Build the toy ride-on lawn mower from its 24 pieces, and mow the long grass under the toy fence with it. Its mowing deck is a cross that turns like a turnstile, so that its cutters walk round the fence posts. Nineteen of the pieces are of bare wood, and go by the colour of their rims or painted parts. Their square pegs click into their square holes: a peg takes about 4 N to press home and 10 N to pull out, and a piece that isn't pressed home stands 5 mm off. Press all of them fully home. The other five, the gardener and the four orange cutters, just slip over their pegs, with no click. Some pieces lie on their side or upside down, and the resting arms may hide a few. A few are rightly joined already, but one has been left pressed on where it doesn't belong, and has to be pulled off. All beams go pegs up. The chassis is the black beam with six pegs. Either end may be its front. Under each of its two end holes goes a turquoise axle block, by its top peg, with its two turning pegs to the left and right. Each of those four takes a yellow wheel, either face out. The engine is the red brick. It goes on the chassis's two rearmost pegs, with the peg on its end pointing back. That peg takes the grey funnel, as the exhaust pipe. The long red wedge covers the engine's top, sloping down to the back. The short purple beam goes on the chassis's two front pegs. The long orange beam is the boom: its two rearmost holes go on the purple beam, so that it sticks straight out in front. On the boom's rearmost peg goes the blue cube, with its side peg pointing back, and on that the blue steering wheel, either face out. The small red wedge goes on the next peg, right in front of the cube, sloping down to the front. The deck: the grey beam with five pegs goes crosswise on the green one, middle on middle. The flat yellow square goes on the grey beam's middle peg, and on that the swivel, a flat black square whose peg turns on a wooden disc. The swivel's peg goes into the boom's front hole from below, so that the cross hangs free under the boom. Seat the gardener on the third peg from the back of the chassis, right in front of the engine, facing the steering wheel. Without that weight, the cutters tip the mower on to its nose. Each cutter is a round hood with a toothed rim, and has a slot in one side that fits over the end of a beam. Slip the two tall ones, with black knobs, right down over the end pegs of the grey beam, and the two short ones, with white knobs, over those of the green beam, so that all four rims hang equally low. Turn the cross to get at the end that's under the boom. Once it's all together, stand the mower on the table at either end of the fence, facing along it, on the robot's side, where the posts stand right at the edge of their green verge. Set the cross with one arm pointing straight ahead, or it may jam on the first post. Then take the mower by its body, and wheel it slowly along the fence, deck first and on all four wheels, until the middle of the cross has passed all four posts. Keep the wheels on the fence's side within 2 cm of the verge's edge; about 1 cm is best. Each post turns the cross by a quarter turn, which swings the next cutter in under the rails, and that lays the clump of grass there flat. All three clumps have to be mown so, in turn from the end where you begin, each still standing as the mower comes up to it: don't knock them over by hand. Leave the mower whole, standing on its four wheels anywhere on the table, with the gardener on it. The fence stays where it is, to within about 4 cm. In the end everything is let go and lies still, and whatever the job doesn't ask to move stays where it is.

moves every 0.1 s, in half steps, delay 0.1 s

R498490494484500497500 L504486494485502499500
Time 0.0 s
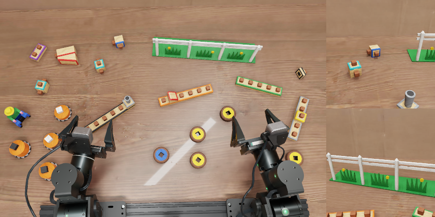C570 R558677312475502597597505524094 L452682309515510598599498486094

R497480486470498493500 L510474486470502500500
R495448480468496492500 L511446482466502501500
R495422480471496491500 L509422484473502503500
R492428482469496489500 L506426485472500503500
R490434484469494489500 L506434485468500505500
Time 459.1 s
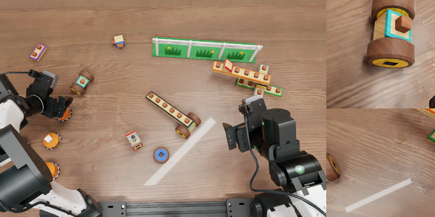C570 R553685310477572566593497536093 L417709337537573557589489457077

L517490507507508496500
L515492506505506496500
L510494503504504499500
L505496502
hold
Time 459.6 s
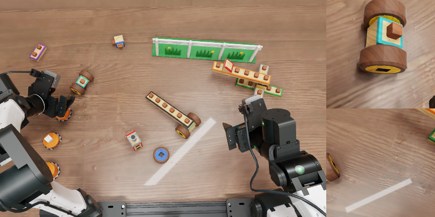C570 R553685310477572566593497536093 L419708338540571558588489454077

hold
hold
hold
L501490502488490496516
L501482504478480491516
L499476511469470489508
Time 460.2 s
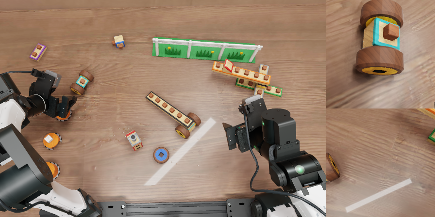C570 R553685310477572566593497536093 L422709336542573554588482456092

L489470525468462494500
L486472528467458496500
L487476523465456497500
L487480523463452498500
L485484524464452500500
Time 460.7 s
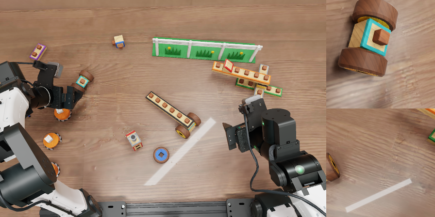C570 R553685310477572566593497536093 L425705339538581545592469478093

L485488524462450500500
L484490522463448502500
L485488524466448505500
L487486523467446507500
L487486523469444508500
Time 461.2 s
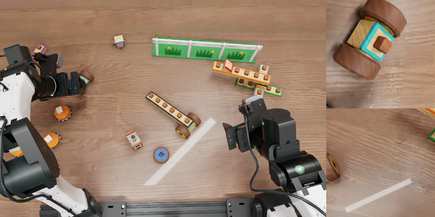C570 R553685310477572566593497536093 L428703342530589533593465510093

L485488524470444512500
L484488522471442514500
L484486522472442516500
L485484524477440518500
L483484525479440520500
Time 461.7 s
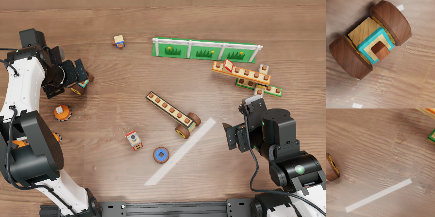C570 R553685310477572566593497536093 L431701345519596522587473542093

L484486522480440522500
L484486522481440524500
L485486524486438526500
L483484525488438527500
L482482523491438530500
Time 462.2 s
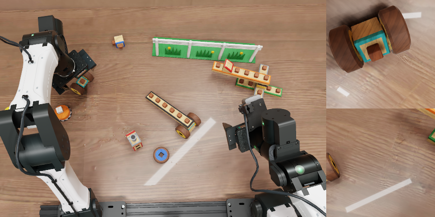C570 R553685310477572566593497536093 L434700348506599512571487569093

L482482523494440532500
L479484520496452527500
L474492515501464521500
L468500513502474518500
L472506512501480516500
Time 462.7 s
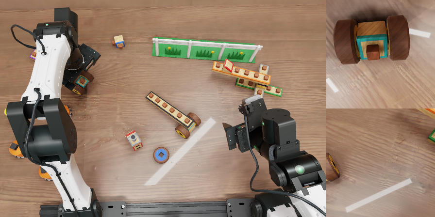C570 R553685310477572566593497536093 L435699350495600508554496584093

L476512510499482517500
L479510512499486515500
L479506507501488515500
L479500507500492513500
L479496505502492512500
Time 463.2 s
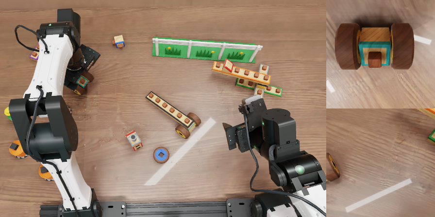C570 R553685310477572566593497536093 L434701351492599507550498587093

L480496505500494513500
L480496503500494513500
L482496504499496511500
L489498504500496506500
L494496506
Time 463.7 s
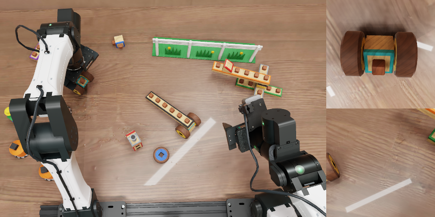C570 R553685310477572566593497536093 L432702351487599507548500588093

L498494505
L499496504
hold
hold
hold
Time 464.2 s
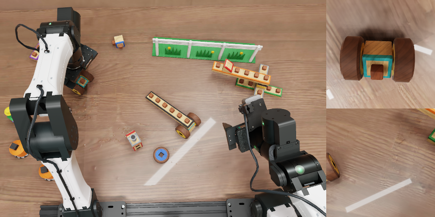C570 R553685310477572566593497536093 L432701352486599508547500588093

L492528494497500499500
L482556489493498498500
L478566480489498499500
L488578472487500498500
L490570478491500499500
L493556479491502499500
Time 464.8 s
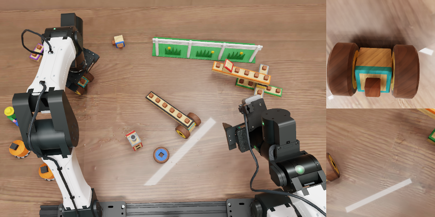C570 R553685310477572566593497536093 L432710353486599507547500588093

L488552479491502499500
L487548479493500498500
L484544478491500499500
L482540477491500499500
L482536479494500500500
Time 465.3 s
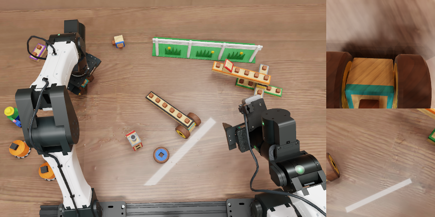C570 R553685310477572566593497536093 L431716353486599506547501588093

L486528477494500500500
L488522477491500499500
L490516482496500499500
L492512490498502501500
L496510493500502500500
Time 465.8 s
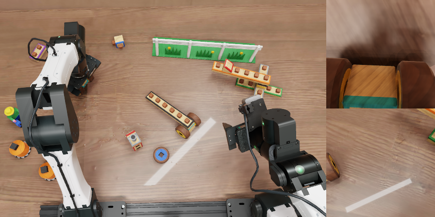C570 R553685310477572566593497536093 L431718353486599507547500588093

L495508491
L496510489
L495510487
L495510487
L495510487
L495510487
L495510487496502499495
L496506489498502501495
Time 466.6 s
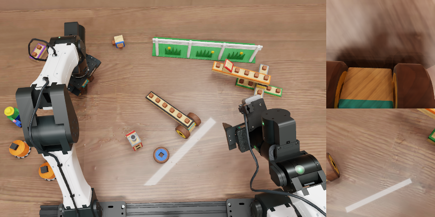C570 R553685310477572566593497536093 L431719353486599507547500588091

L496502493
L496498495
L496492501
L496492501
L496492501
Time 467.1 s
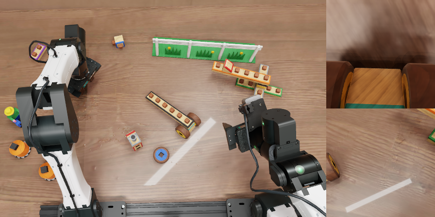C570 R553685310477572566593497536093 L430720352486599506548501588089

L499492503
L499492503
L501492502
L501494502
L501494502502500499460
L501492502502500499460
L501494502502500499460
L501494502502500499460
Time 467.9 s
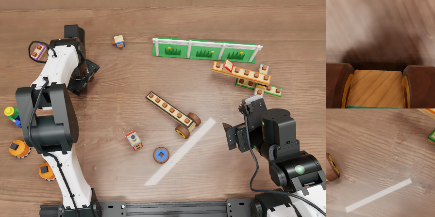C570 R553685310477572566593497536093 L430720352486599506548501588076

L501494502500500500460
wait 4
L499498504
L499498504
L499498504
L499498504
L499498504
hold
hold
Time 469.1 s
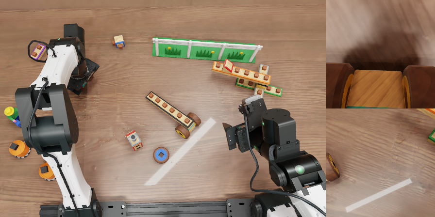C570 R553685310477572566593497536093 L430719352486599507548500588076

hold
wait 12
L500482506504500499490
L500460513508500499490
L495444510508496497490
L492432507507494496490
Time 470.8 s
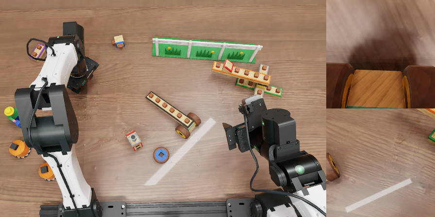C570 R553685310477572566593497536093 L430716353486599507548501588076

L522444497502494489490
L556460491499496479490
L580474486497498473490
L597480486497500473490
L609480486499502471490
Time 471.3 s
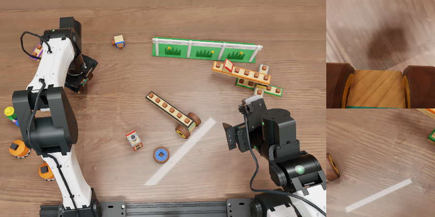C570 R553685310477572566593497536093 L435712349494600500546503589076

L613478485499502471490
L585478488500500477490
L583480482499498477490
L589482476496498476490
L597484469493500473490
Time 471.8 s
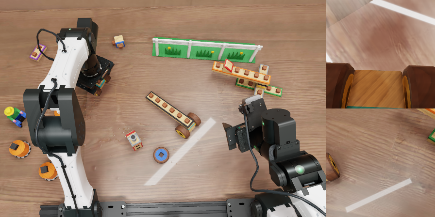C570 R553685310477572566593497536093 L450711347505600496547501588076

L585486471494500477490
L572492469492498477490
L563498468491496480490
L560502465489496480490
L556504466490498482490
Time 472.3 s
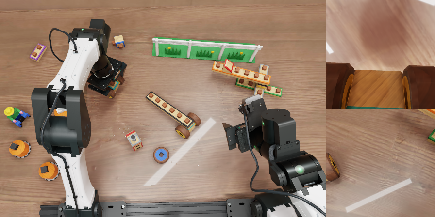C570 R553685310477572566593497536093 L461711345516599493547499588076

L549502469491498486490
L537508473492498488490
L528512478492498490490
L521518480493498492490
L519522481496498493490
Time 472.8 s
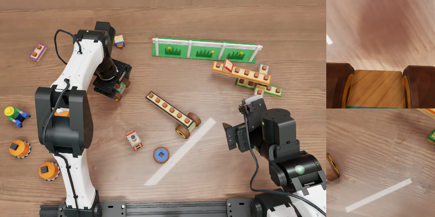C570 R553685310477572566593497536093 L464712343519598491546499589076

L518526479494498494490
L516522480493498492490
L517516482494498494490
L517516482494498494490
L517516482494498494490
